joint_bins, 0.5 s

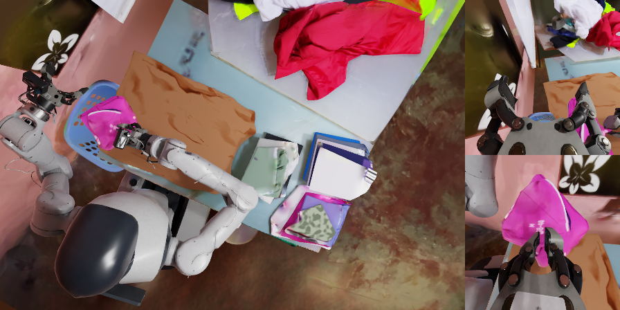R joints -21 -63 13 -110 -23 -8 26, 319 182 238, 4 96 -28, 100 -5 -2, 9. L joints 71 -63 -121 -131 35 -10 -76, 454 339 380, 92 -27 -27, -28 -96 -1, 121. Camera 489 -197 1419, -10 -5 -99, 35 -94 2

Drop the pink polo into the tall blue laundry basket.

118 81 120 166 107 133 125 0 128 128 128 128 128 128 128 255
